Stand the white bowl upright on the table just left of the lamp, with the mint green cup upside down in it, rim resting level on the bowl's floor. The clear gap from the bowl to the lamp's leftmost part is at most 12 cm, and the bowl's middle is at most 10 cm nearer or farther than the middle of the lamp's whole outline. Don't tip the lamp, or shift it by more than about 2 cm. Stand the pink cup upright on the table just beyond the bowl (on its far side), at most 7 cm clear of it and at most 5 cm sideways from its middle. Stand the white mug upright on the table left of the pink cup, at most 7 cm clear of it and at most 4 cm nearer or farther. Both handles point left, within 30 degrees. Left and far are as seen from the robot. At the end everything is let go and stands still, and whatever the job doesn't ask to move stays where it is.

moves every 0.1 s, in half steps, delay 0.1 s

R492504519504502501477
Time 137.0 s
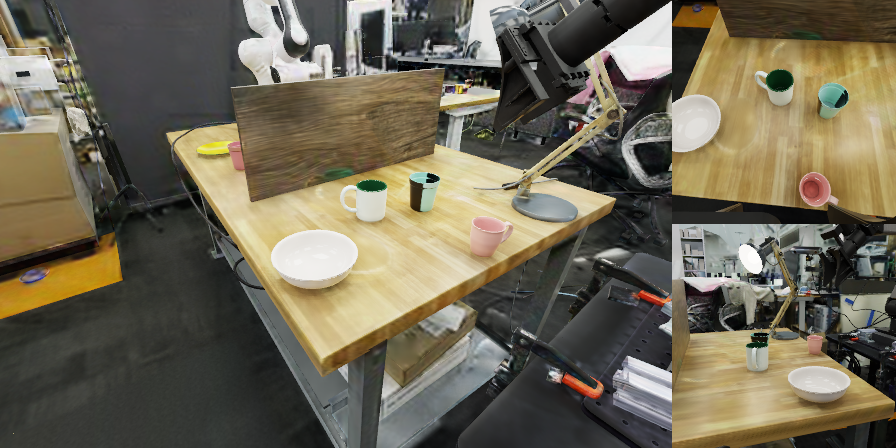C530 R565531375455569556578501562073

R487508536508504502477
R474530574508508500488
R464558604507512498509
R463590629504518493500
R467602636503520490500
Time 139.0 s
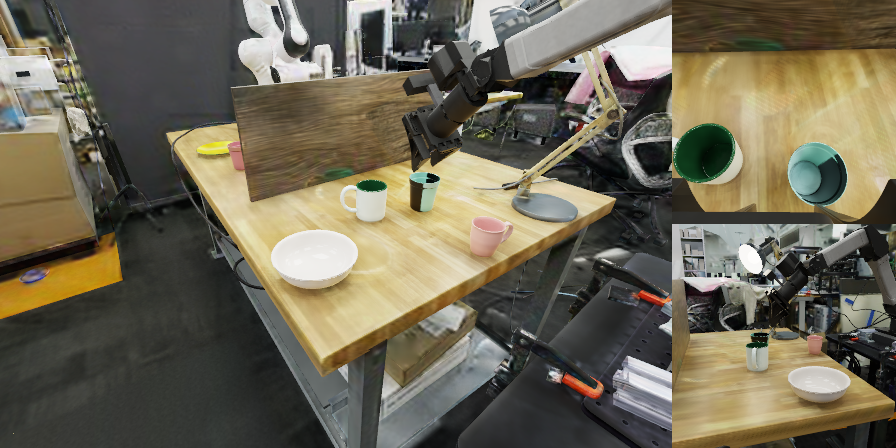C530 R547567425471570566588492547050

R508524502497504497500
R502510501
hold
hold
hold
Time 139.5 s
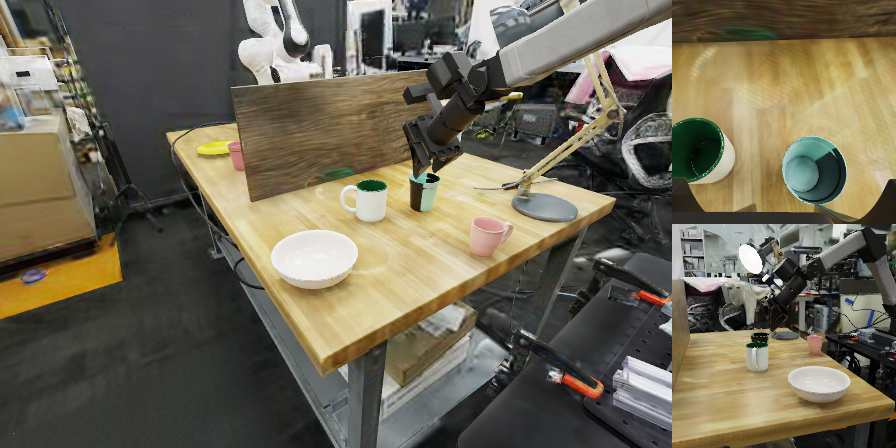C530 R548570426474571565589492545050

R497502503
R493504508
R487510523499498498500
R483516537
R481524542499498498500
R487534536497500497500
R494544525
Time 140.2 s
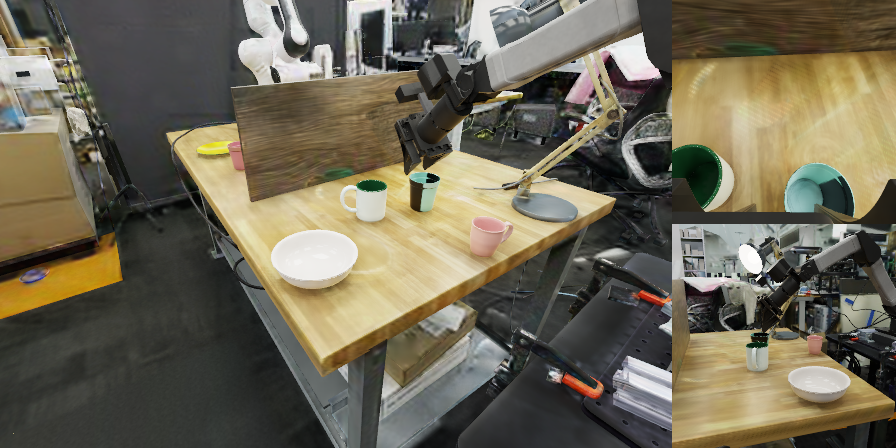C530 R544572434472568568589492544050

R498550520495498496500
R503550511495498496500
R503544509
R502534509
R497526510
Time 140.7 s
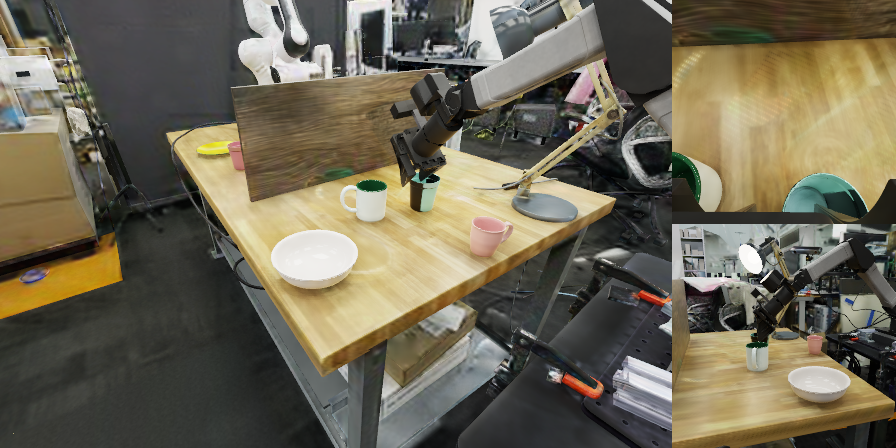C530 R544581437475571566590492544050

R498520508
R499518504499496498500
R500516500
R500512500
R500508500
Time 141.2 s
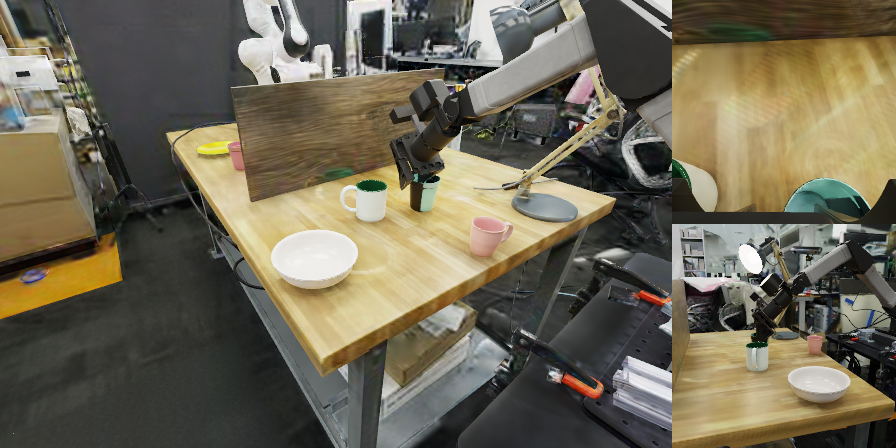C530 R544583438474570566590492543050

R500506500
R501506498
R501506498
R501506498
R501506496
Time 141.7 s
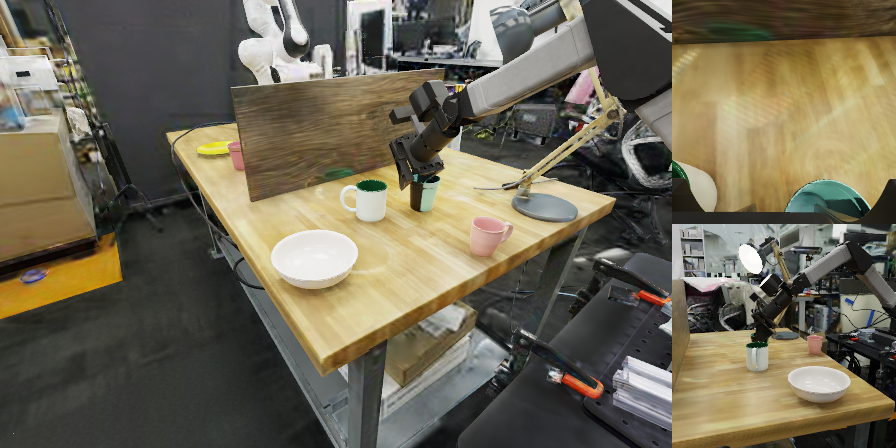C530 R544583438474570567590491544050

R501504496
R499504496
R499504496
R499502496
R501502496
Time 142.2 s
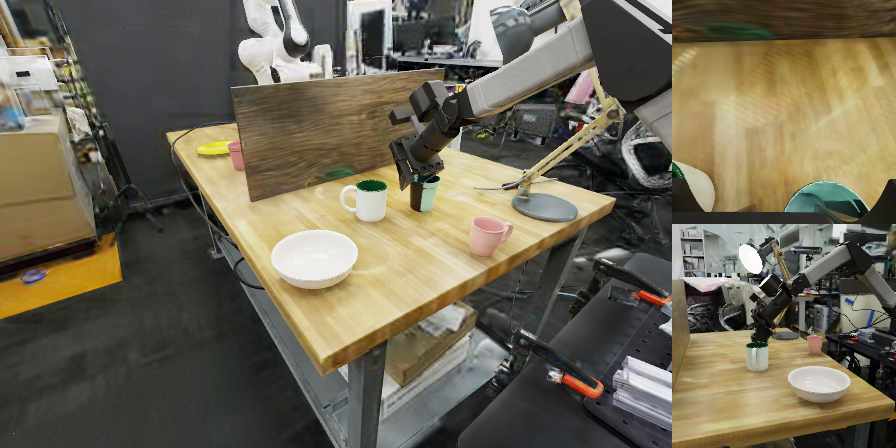C530 R544583438474570567589491544050

R499502496498500501460
R501504496498500501460
R501502496498500501464
R501502496498500499485
R501502496498500499493
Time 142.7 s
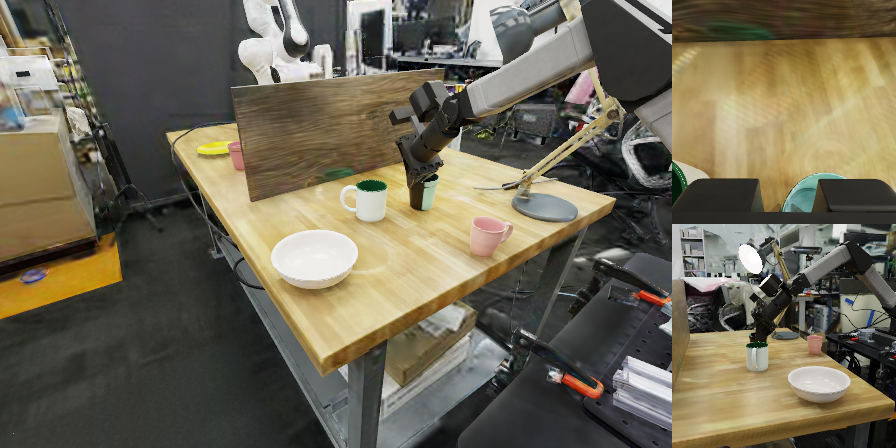C530 R544583438474570566589491544007

R501502496498500499493
R501502496498500499493
R501472496501500502493
R502440494
R499424477492500506493
R498408460482498511493
R487420433460498523493
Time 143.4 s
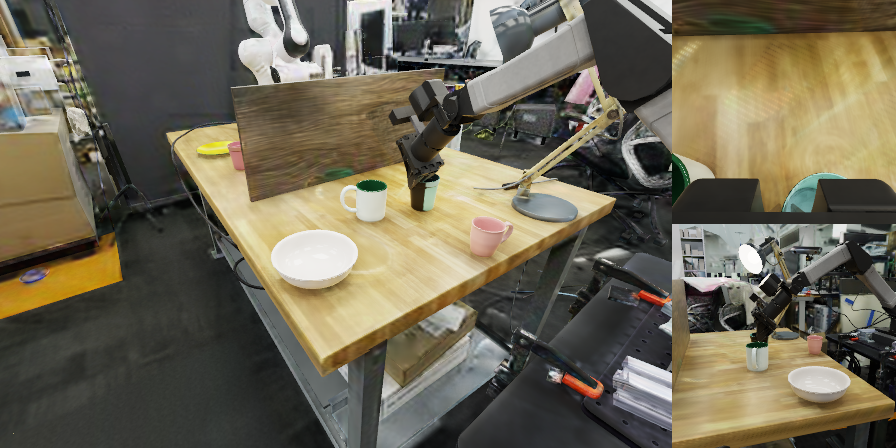C530 R544583435474575561588493546007

R478434414442500535493
R471436403430504546493
R468446392422504552493
R468462384415504552493
R465474381413502553493
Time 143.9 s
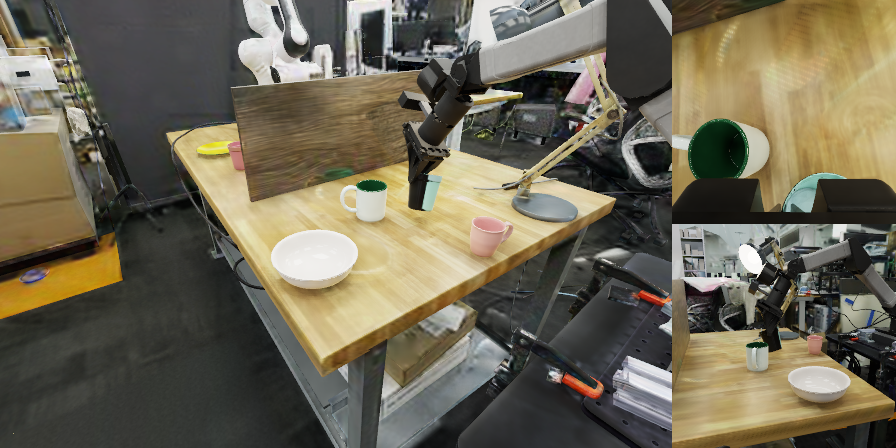C530 R541574421455584530586531541007

R462486382411502553493
R462494384409500552493
R464500391411500553493
R467502394414500551493
R476516407425500542493
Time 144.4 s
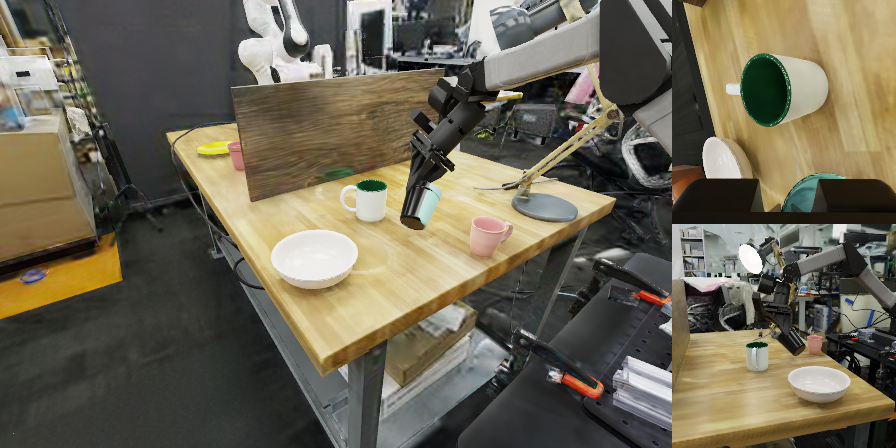C530 R535573403430571490570570513007

R483530418433500534493
R490542443452502521493
R494548465469502514493
R495542488487502509493
R494538500496502507493
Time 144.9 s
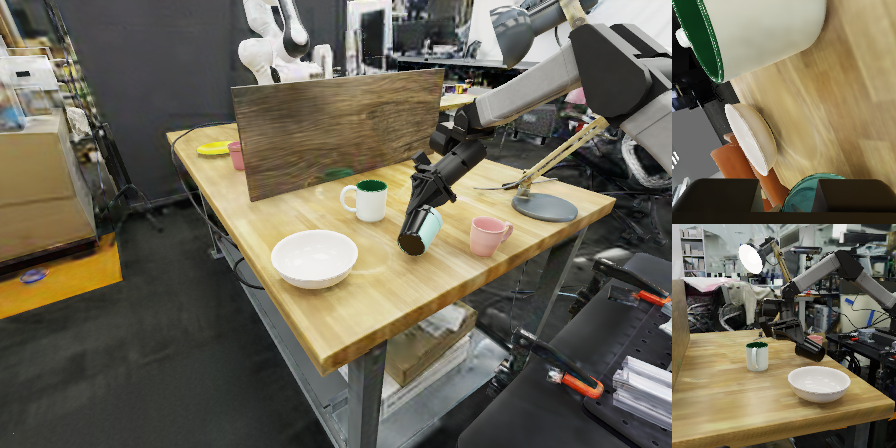C530 R534580391423556469561578489007

R495534503
R497532503
R498528501
R500526500
R498520499
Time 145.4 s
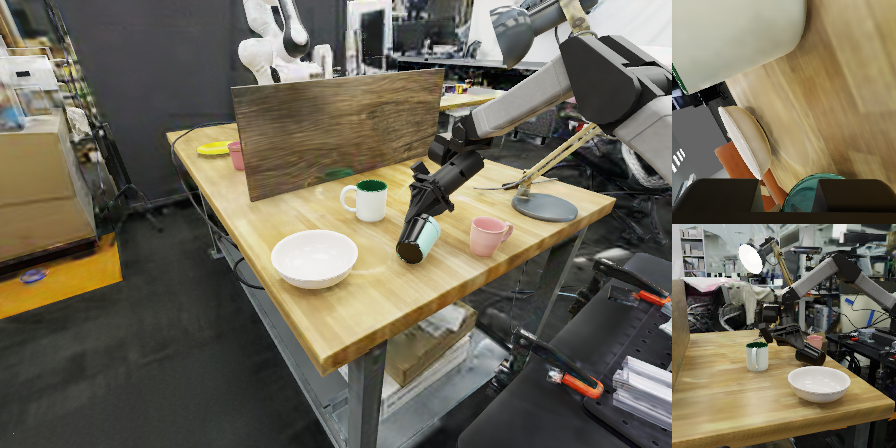C530 R534584391422555469560579489007

R498516501
R498514501
R498514501
R498514501
R499512502
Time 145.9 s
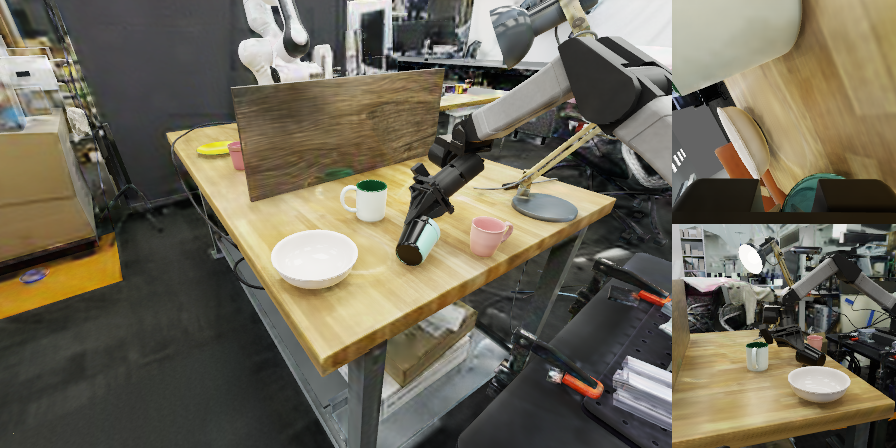C530 R534584391422554469559580488007

R499510502
R499510502
R499510502
R499510502
R501510502
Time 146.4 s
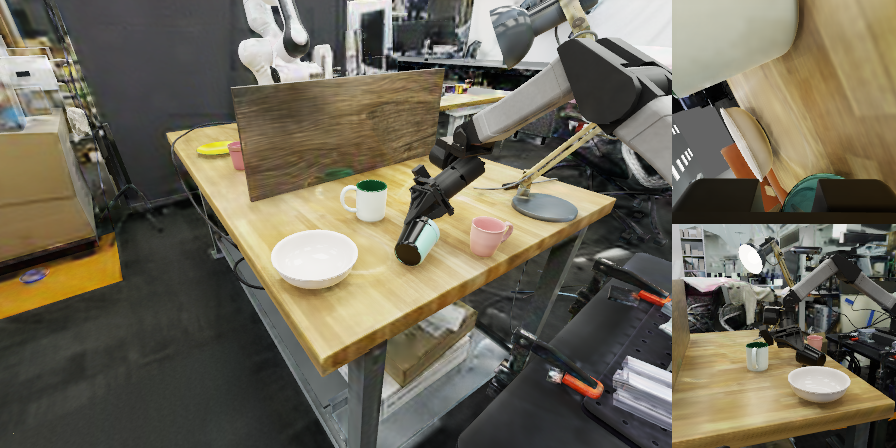C530 R534584391420552469558580486007

R502510501
R502510501
R502510501
R501508502
R501508502
R501508502
R501506502
R501506502
R501506502
R501506502
R503506503
R503506503
R501506502
R502506501
R502506501
R501506502501500496540
R501506502501500496540
R502502501499500498534
R498482493491502503513
R503464490488500507500
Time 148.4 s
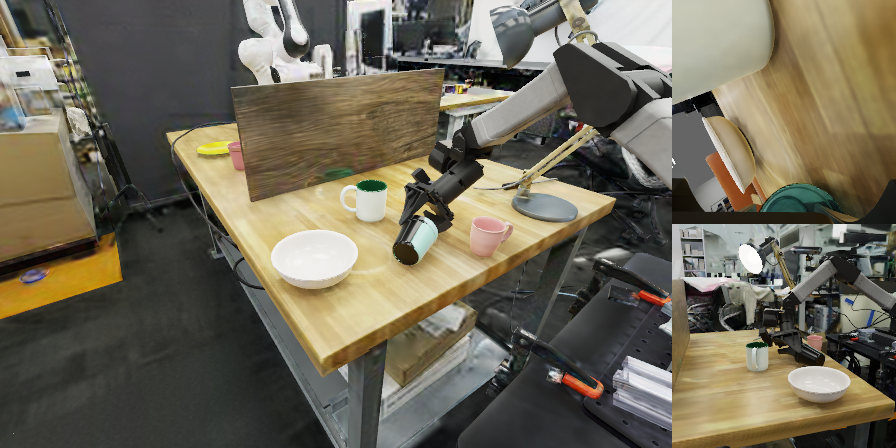C530 R535590393424558472562578491049

R512458489486498506500
R532450505491496503500
R549440525496496501500
R545420566526496495500
R536408588553496491500
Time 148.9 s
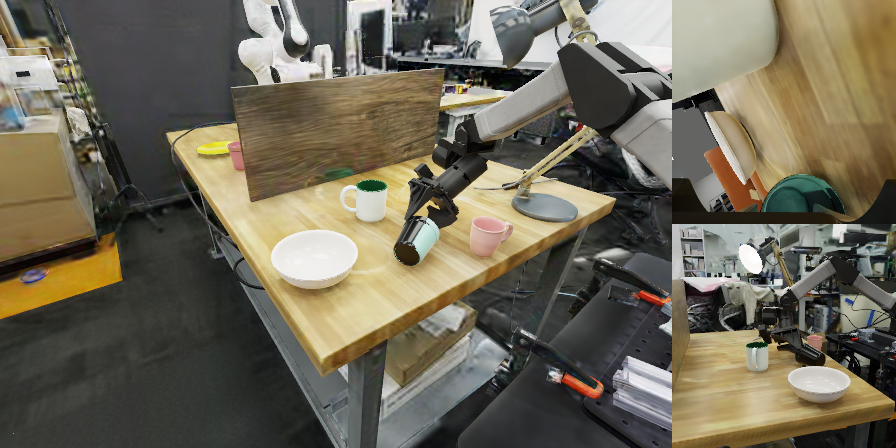C530 R540585397424559473563578495048

R508416584574490483500
R485418579588486478500
R468406578599484478500
R454394591608482480500
R454390597612482482500
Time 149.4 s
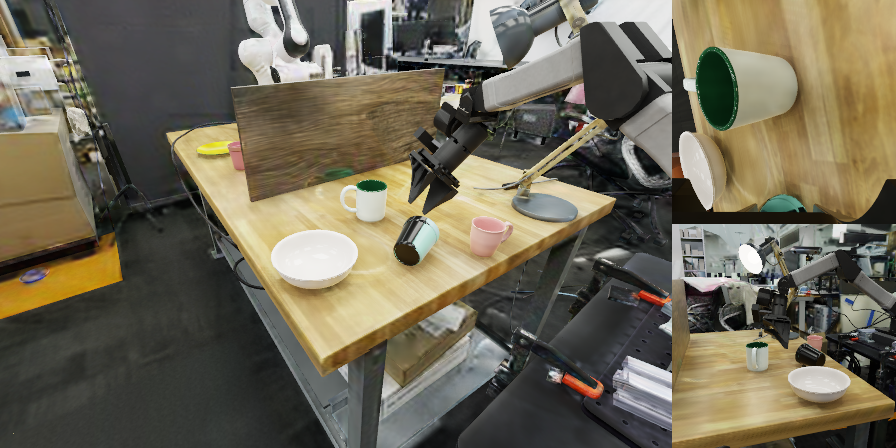C530 R540581411437577499572559536048

R462396597611484479500
R470410587603486479500
R472414577596488481500
R474420557580490484500
R475418542567490491500
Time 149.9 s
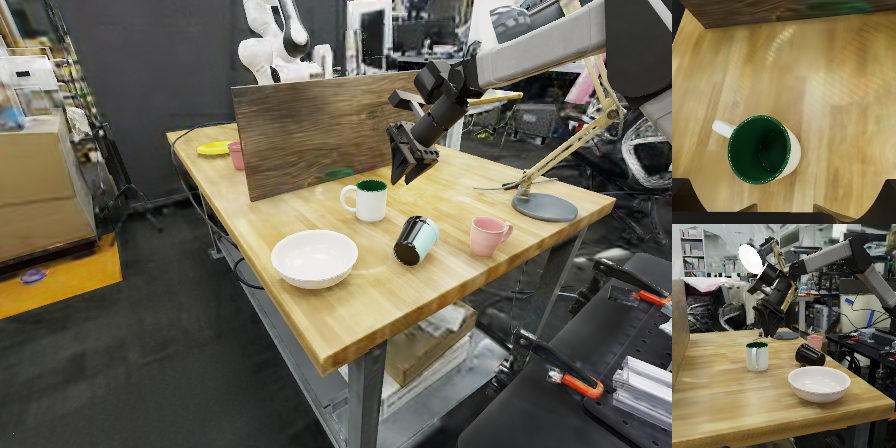C530 R534575423446577534572521567048

R479446527543492494500
R486474512524494497500
R489474507512496502500
R492476500507498504500
R491474495503498505500
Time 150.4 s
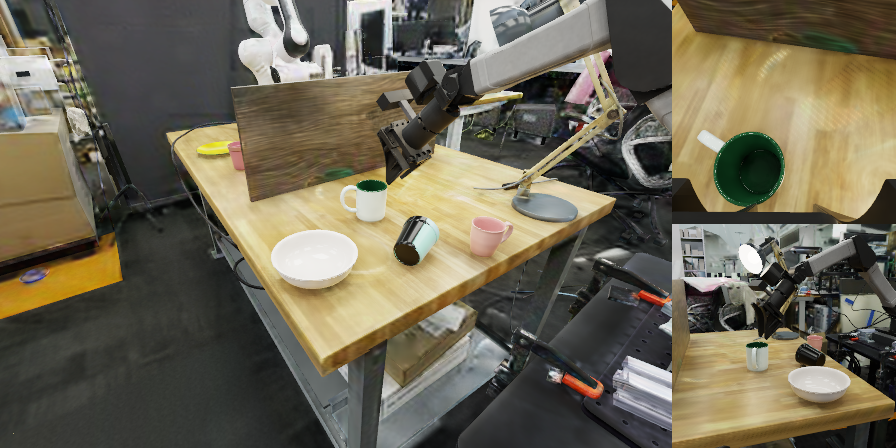C530 R532574427450573547570501572048

R492476493503498505500
R490474493501496504500
R490474493500496506500
R490472491500496506500
R490474493500496506500
R492474493
R492474493
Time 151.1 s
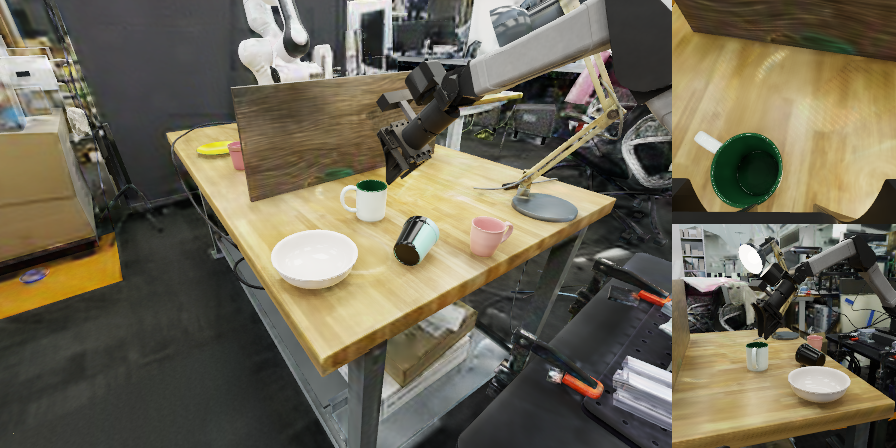C530 R532574427450573548570501572048

R493478494
R495484494
R499496496
R501506496
R503510497
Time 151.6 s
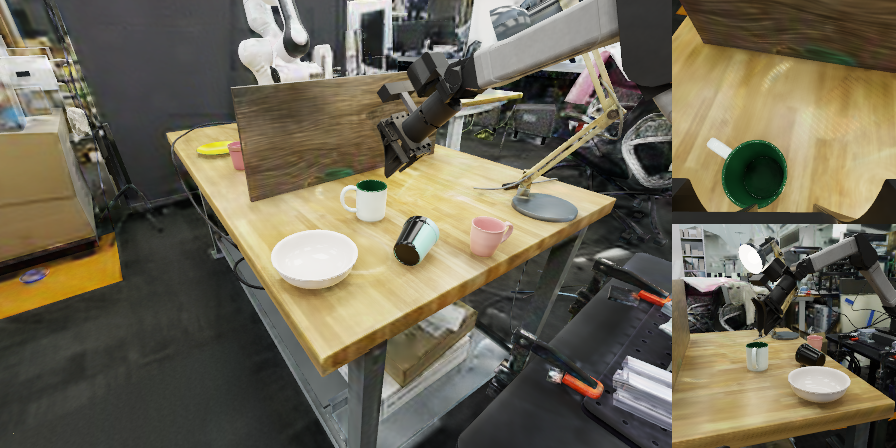C530 R531570427448570548569501573048

R503510497
R503510497
R502510499
R502510499
R502508499
R502508499
R502508499
R500512500
R497514503497502497500
R486516511
R477520520495502496500
R463522533499502498500
R461530538501502498500
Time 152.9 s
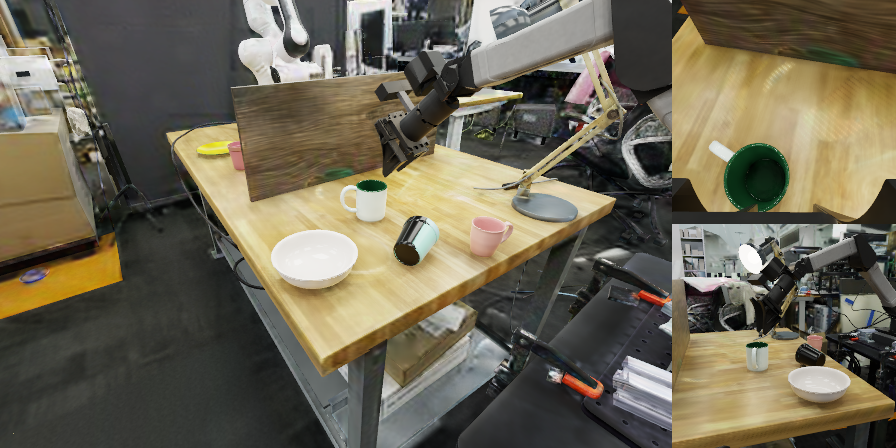C530 R528569429447570548568502573048

R468546530
R475556528499504498500
R485562523
R490564518
R490554520
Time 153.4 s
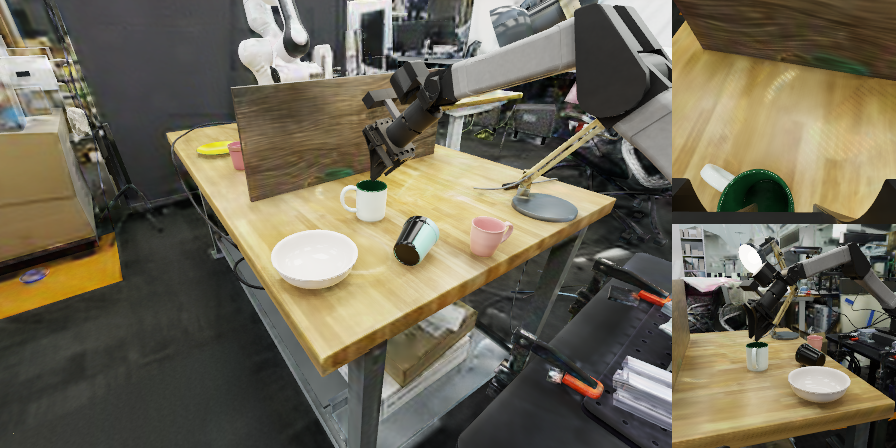C530 R523577432447571546568503574048

R487546521
R487534523
R485528523506504502500
R487522523506504502500
R487520523506504502500
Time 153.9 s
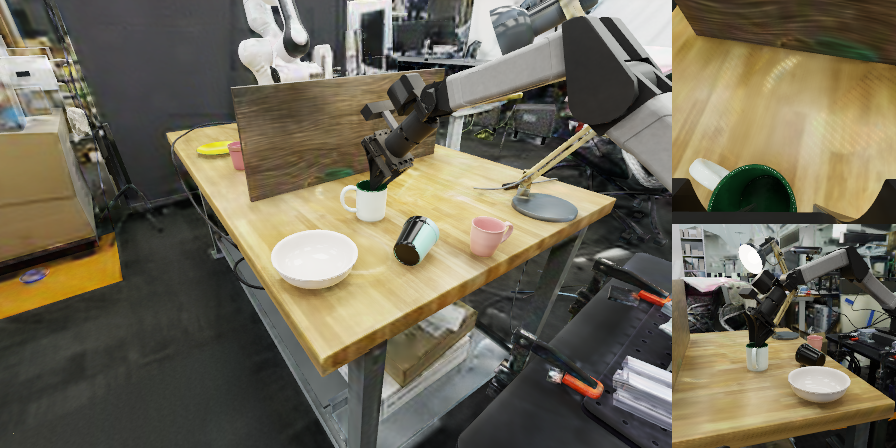C530 R523581432448573544568504574048

R487516523508502502500
R487510523508502502500
R489508524508504502500
R489510524508504502500
R490508520508502502500
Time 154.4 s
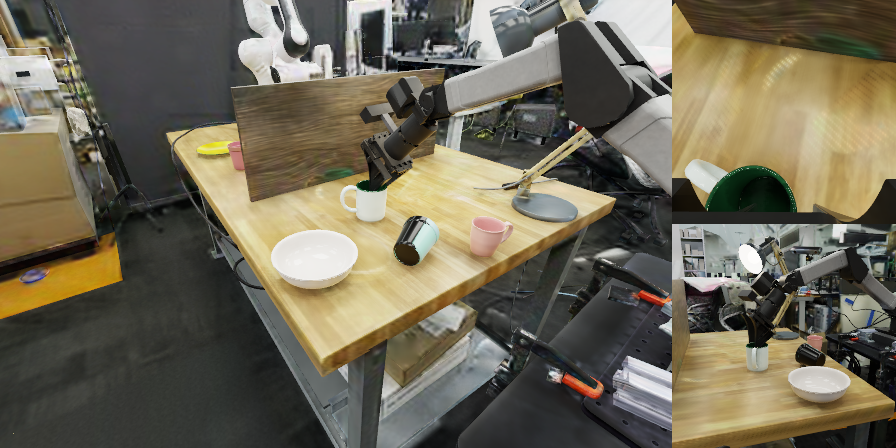C530 R522582433448572545568503573048

R493506515
R497502510
R500496508
R500494506
R501496502
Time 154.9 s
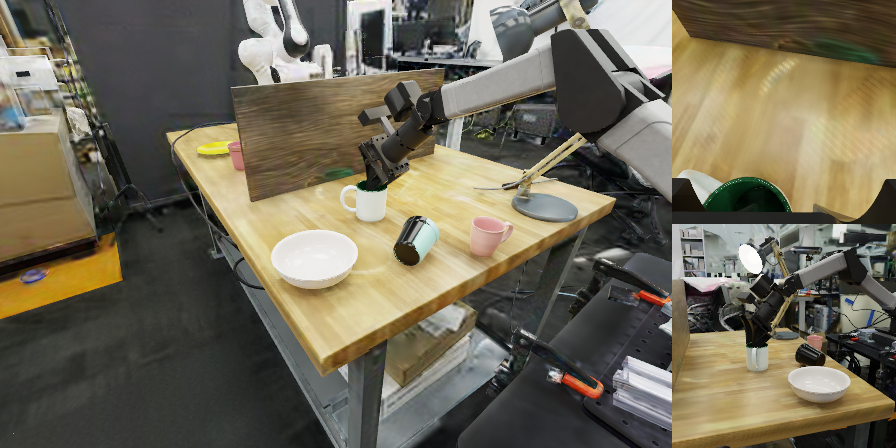C530 R521583434447571547568502573048

hold
hold
hold
R502502499498500499460
R501502498498500499460
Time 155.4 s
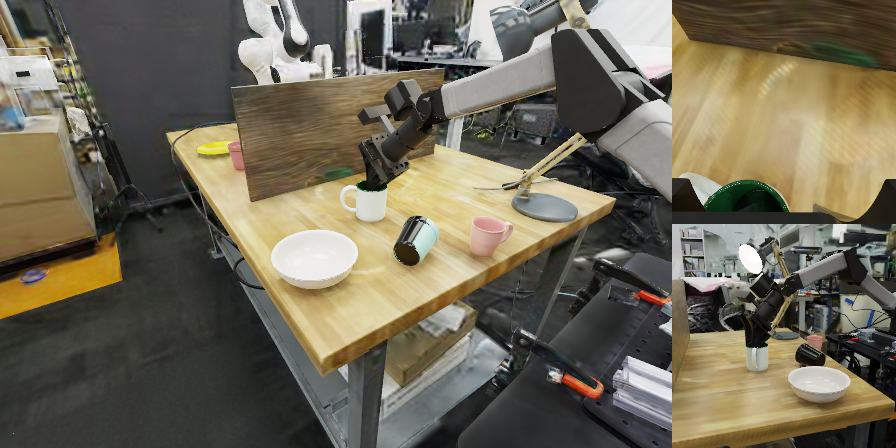C530 R521583435447571547568502573040

R502502499498500499467
R502502499498500499489
R501502498498500499492
R501502498498500499492
R501502498498500499492
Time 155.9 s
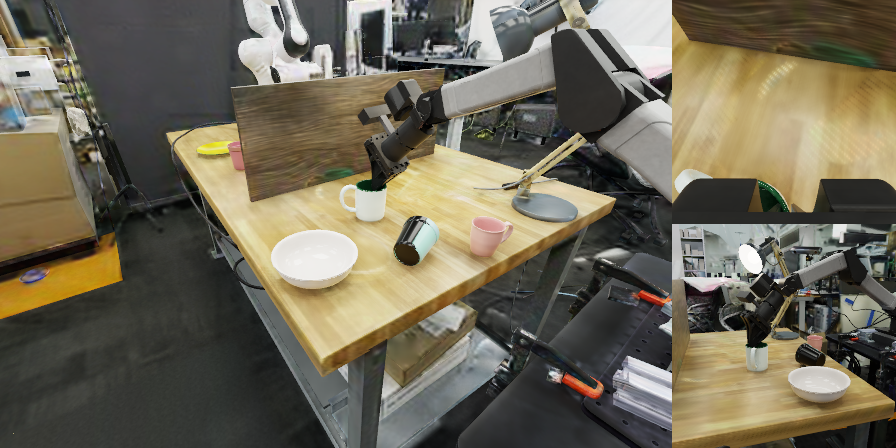C530 R521583435447570548568502573008

R501468498502498501492
R499434498505496504492
R508422488508478502492
R517410478510460503492
R537404459510438503492
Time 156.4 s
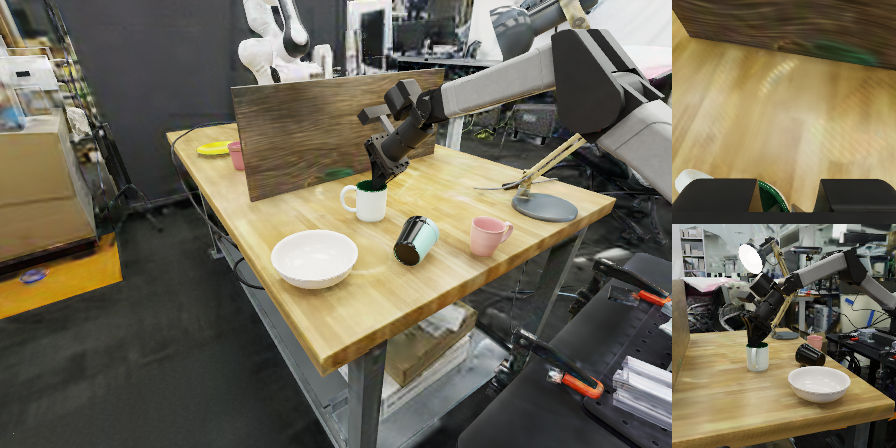C530 R522583434446572545565501576008

R559400445510424503492
R564400455512430508492
R555400469515442511492
R529440480511460512492
R508482480505472510492
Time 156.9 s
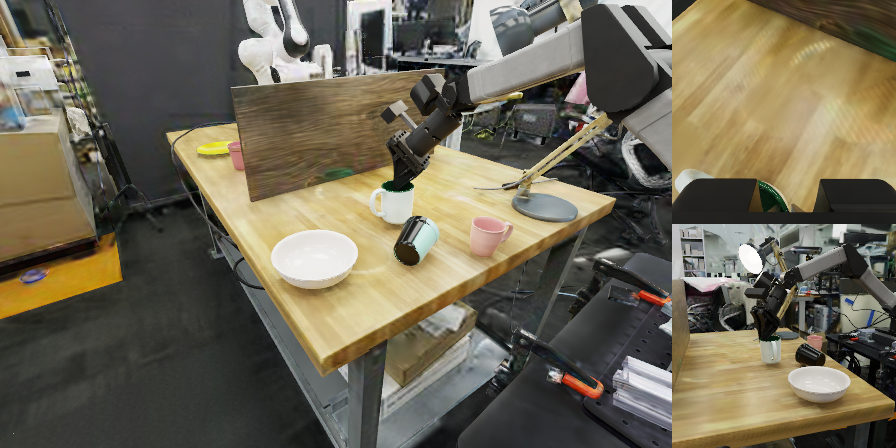C530 R536580429438574526539501592008

R496494478503480511492
R488498478501484511492
R485492487505488512492
R486494490505490510492
R489498488503490509492
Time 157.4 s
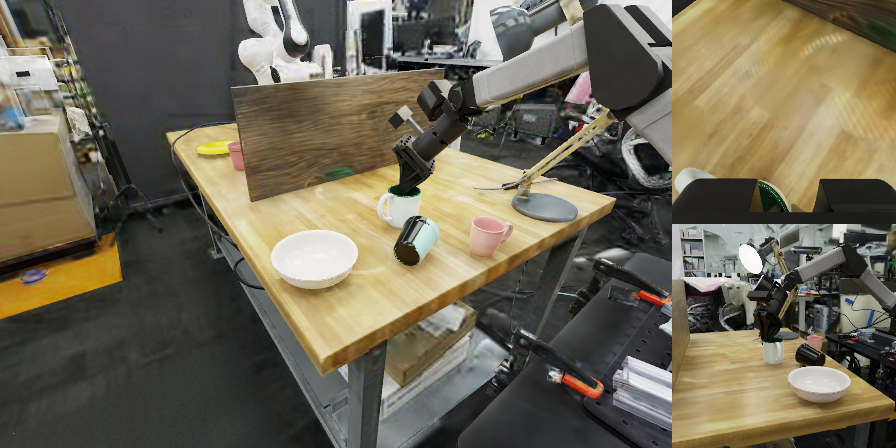C530 R536583428436573522534502594008

R494500486502492507493
R494500484500492506492
R494500484500492506493
R496500484501492504493
R496500484501492504493
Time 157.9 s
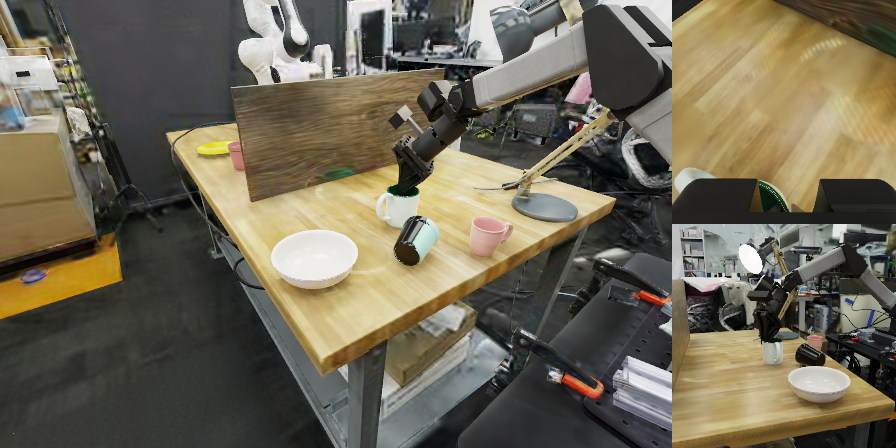C530 R536583428435573522534501594008

R496500484501492504493
R496500484499492504492
R498500487497494503493
R500502487
R501502490
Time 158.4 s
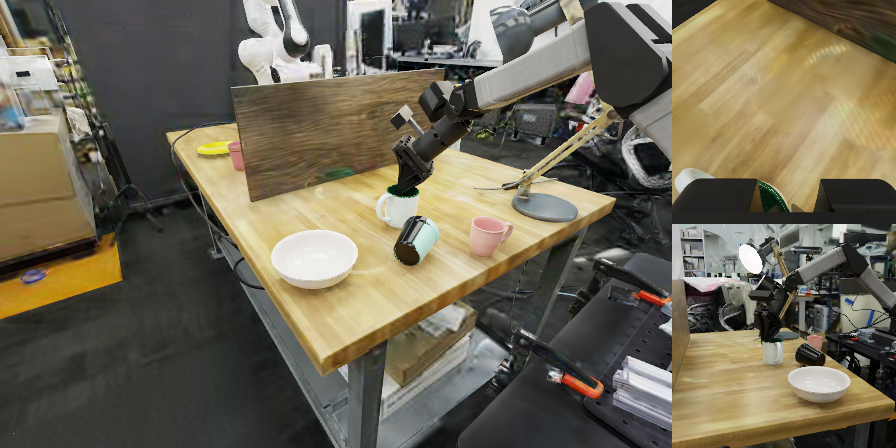C530 R535583427433571521531501595008

R503502490
R502502492
R504502493
R504502493
R504502493
R504502493
R504502495
R504502495
R504502495
R504502495
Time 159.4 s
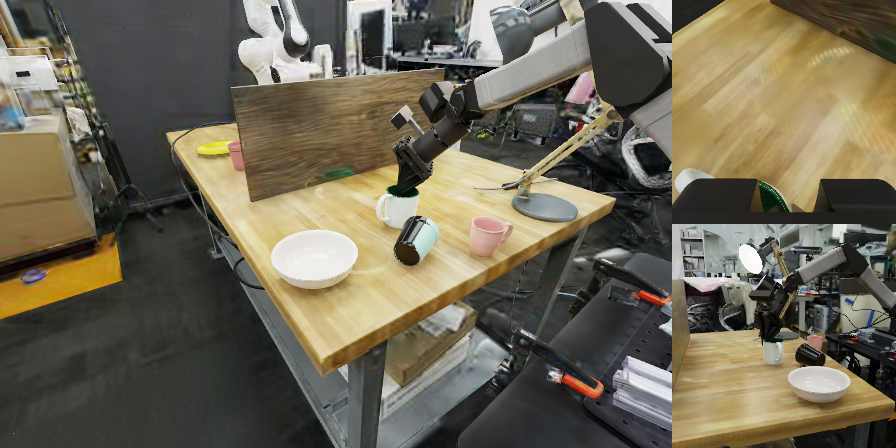C530 R535583426432570520530501595008

R503500497
R503500497
hold
hold
hold
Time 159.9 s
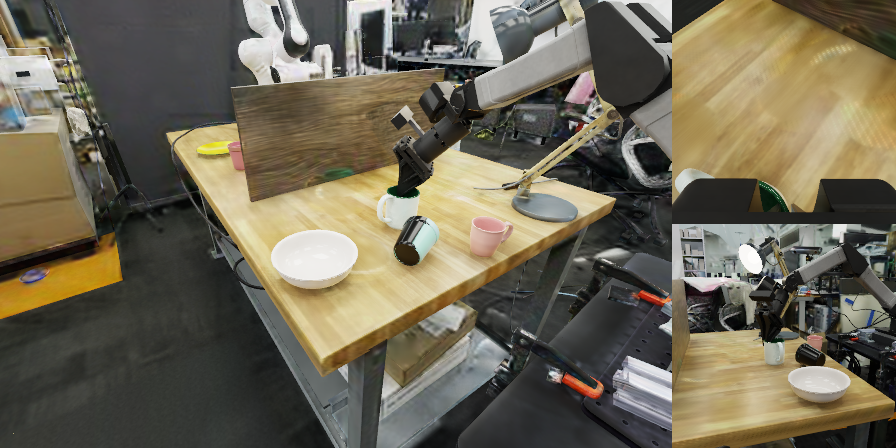C530 R535583426432571519530502595008

hold
hold
hold
R501500502502502499535
R501500502502502499535
R501500504502502499530
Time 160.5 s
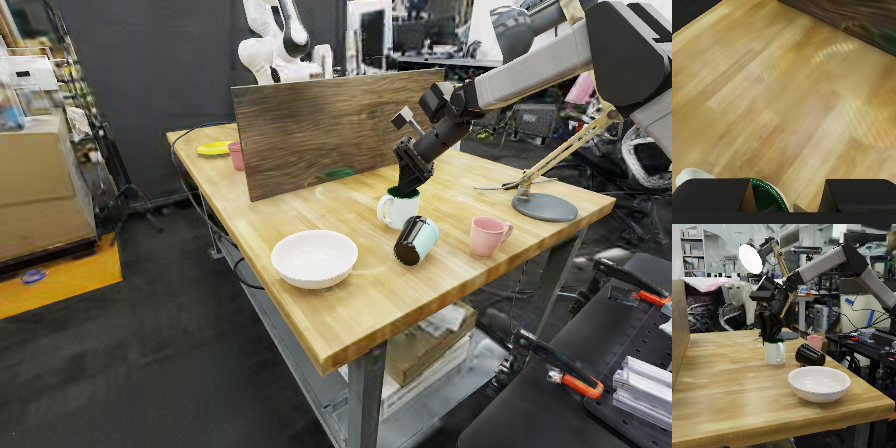C530 R536585424433573517530505595034

R495488515508500502508
R494452519513500504500
R497422518517500505500
R510394507513498504500
R521374500510496503500
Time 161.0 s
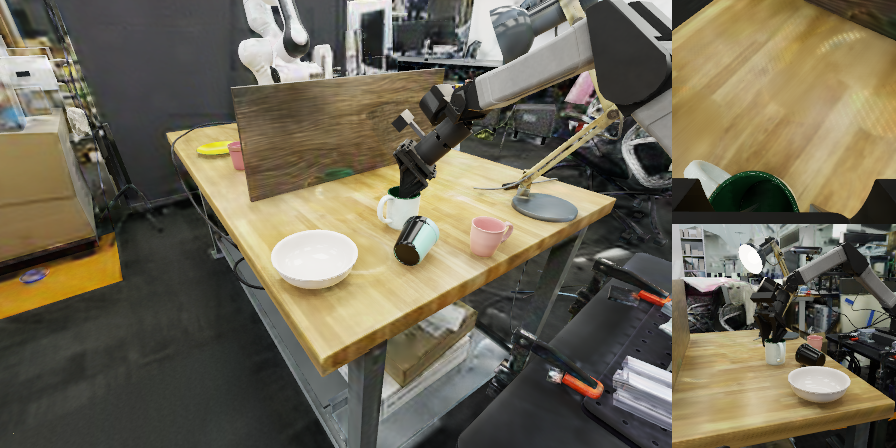C530 R537581423434573517530505595042

R542372486509484497500
R556376475511470491500
R581406460513452483500
R597432448513438479500
R607464436510428474500
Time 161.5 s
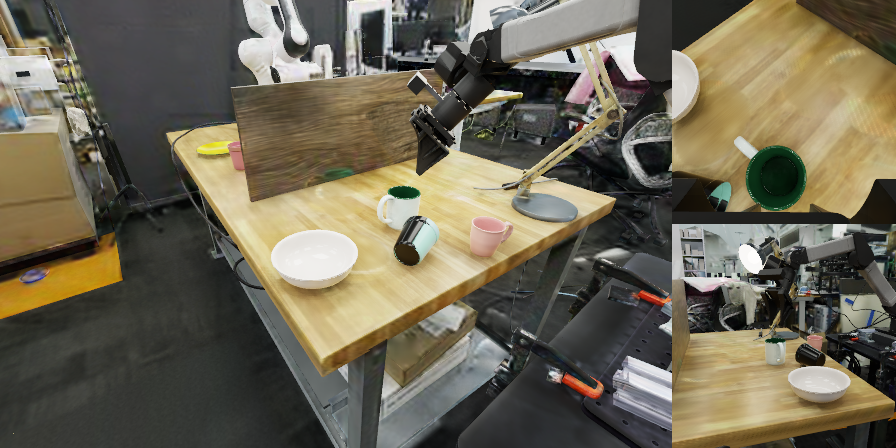C530 R547563416438578509515501599042

R608484432506422473500
R608498432507420471500
R608500439511418472500
R599506450512428474500
R590514456509438478500
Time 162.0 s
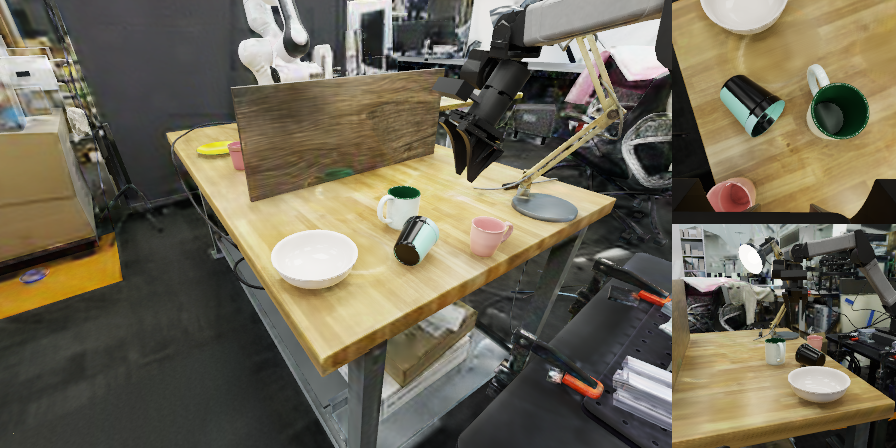C530 R567564402456588483472504596042

R565536472503458484500
R545552482497472489500
R525538499500484494500
R512522514504490499500
R507514519506494500500
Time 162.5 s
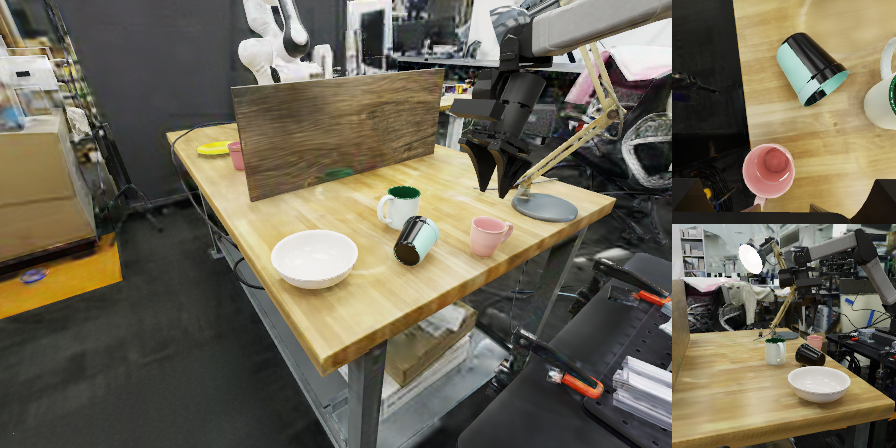C530 R575570396466590473457510590042

R507514519506496500500
R507514519504496499500
R505514518504496501500
R505514518
R504514516
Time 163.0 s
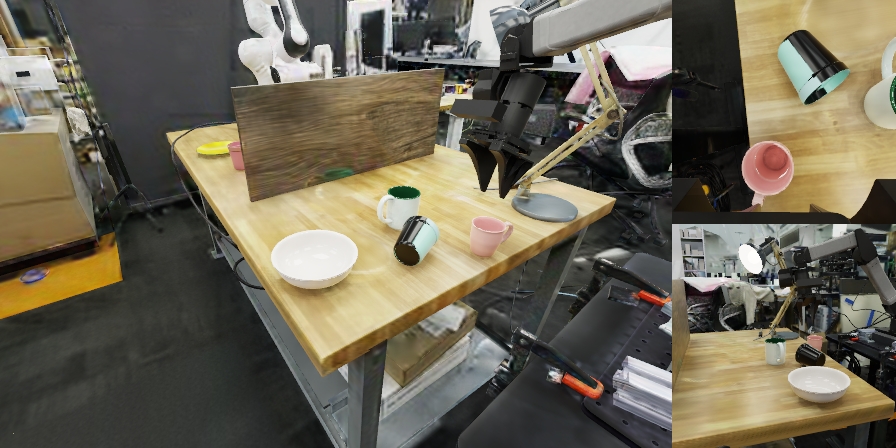C530 R575570396466590474456509589042

R500512513
R498510508
R496504507
R495496509
R495494509
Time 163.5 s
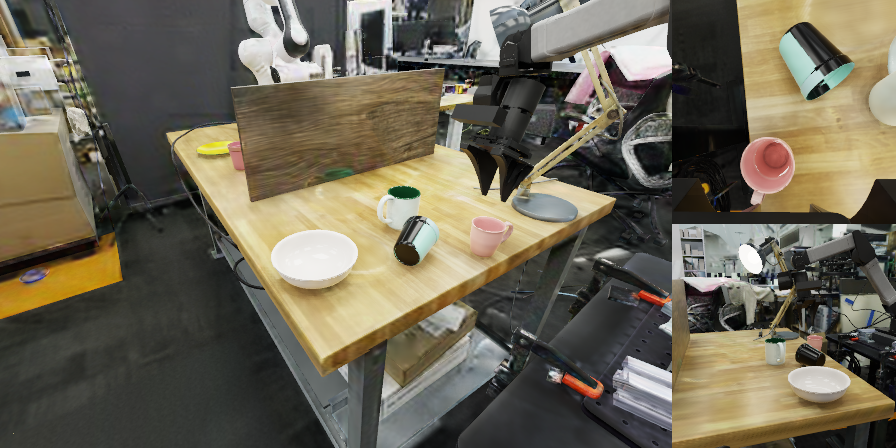C530 R576572396467590472455511589042

R495496509
R496496505
R497498503
R497498503
hold
R489500503504500501500
R480502504506502502500
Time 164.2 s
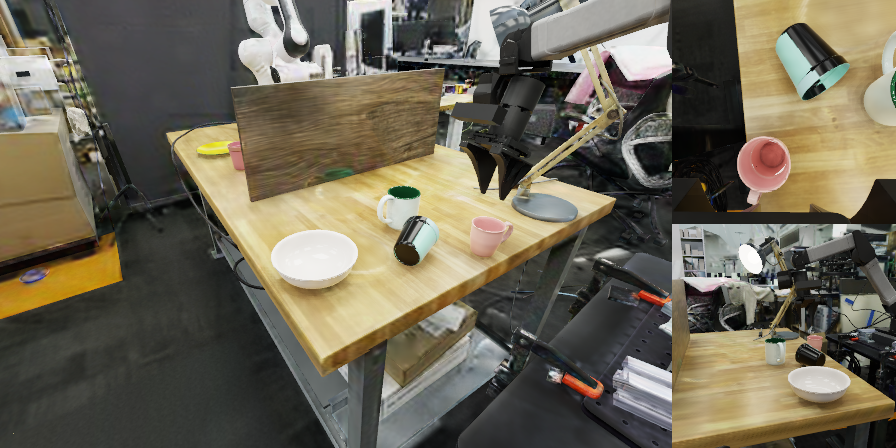C530 R576571398466590474455509589042

R469520499506502502500
R459538490
R461554478
R471562470
R487562475494504498500
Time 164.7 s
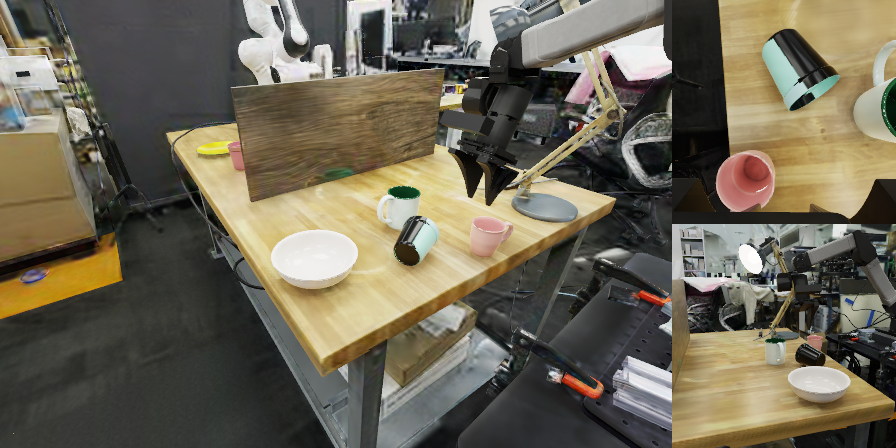C530 R570576398465591478454504589042

R496560478494504498500
R500552479492504498500
R503548476492504498500
R504540474490504497500
R504532472490504497500
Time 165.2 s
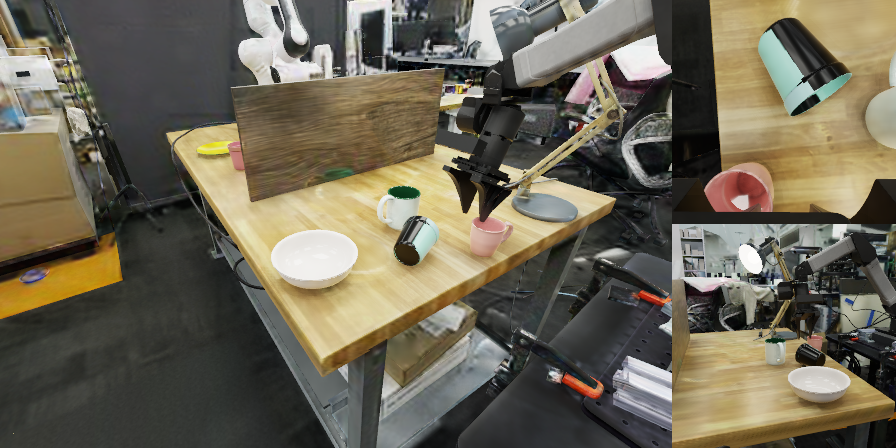C530 R569584397465591478454504589042

R502524473490504497500
R502520473490502497500
R504520474490502497500
R504518474489502497500
R504518474489502497500
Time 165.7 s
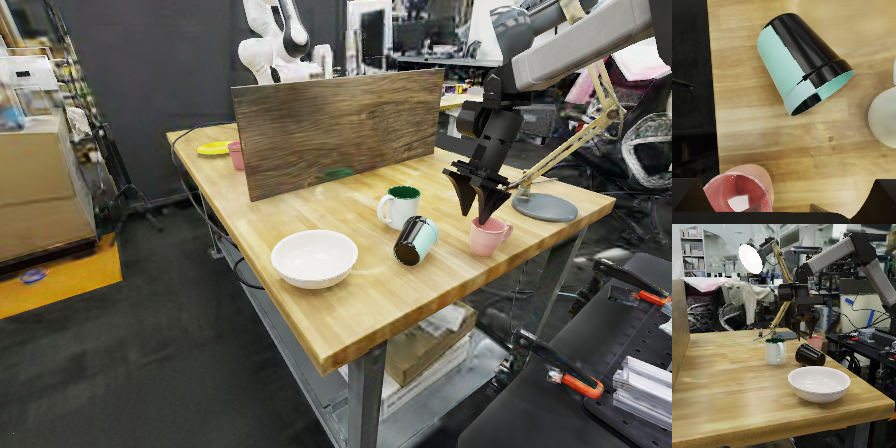C530 R569585397465591478454504589042

R503516476490502497500
R502510480492502498500
R500502487
R499498496
hold
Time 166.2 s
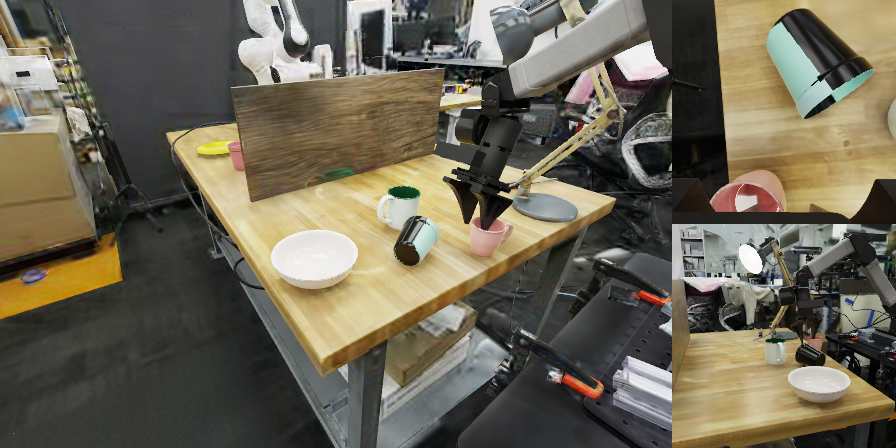C530 R569587394467591475455509589042

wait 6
R498496499
R498496499
R498496499499500502460
R500496500500500500460
R500496500500500500472
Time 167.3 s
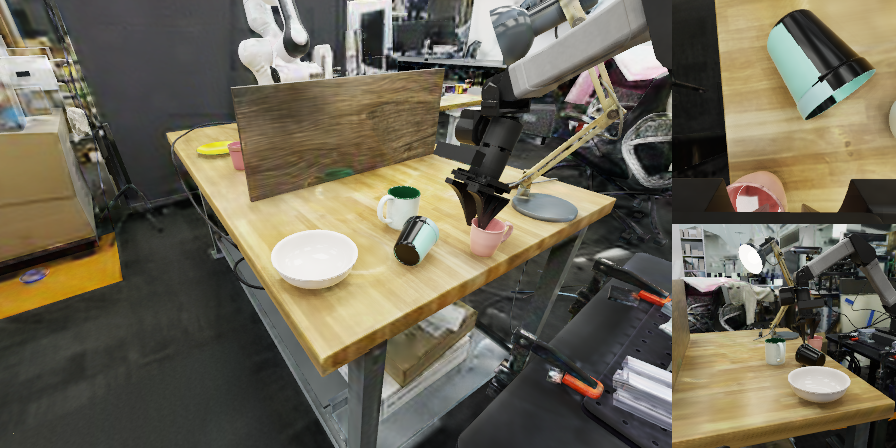C530 R569587394467591474455509589006

R499496502500500500494
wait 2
R499496504
R500472506504502501496
R502446509507504504496
R501428517507524504496
R502410528507542504496
R497402551509568505496
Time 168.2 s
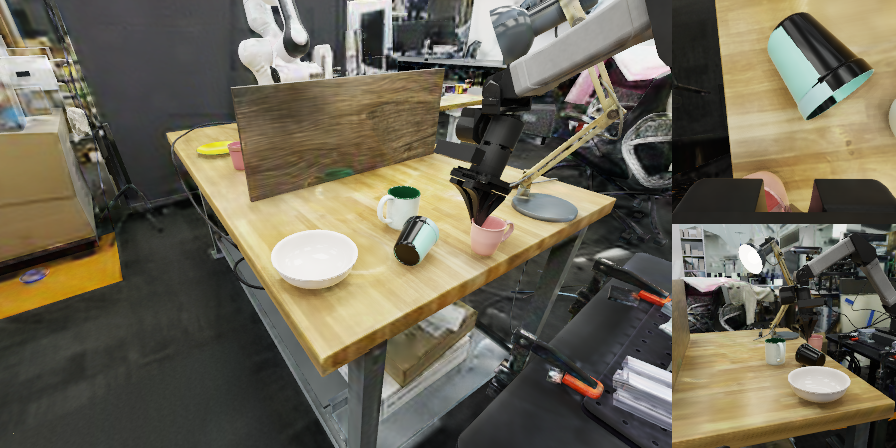C530 R569584393466591476461510592005

R499404571510590507496
R502416576510602507496
R501428580510608509496
R495434584512610508496
R496434591515612507496
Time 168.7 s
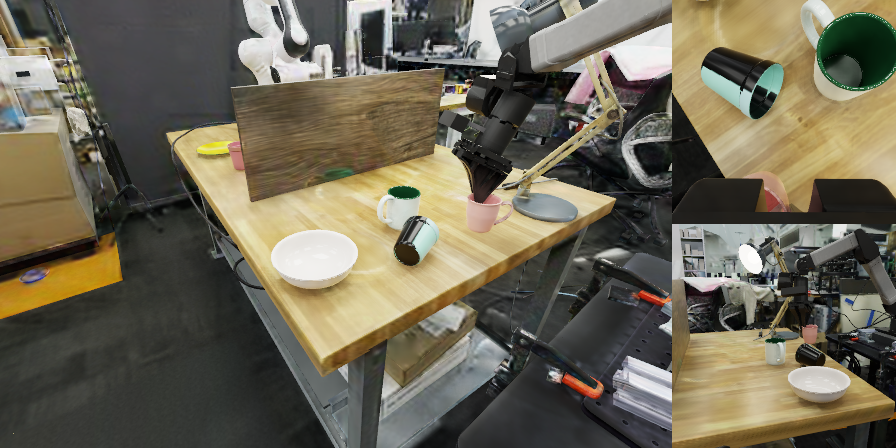C530 R570576401458591495516513598005

R499452592514614502496
R503468593511616499496
R504470591513616498496
R502470590513616498496
R503474587513616498496
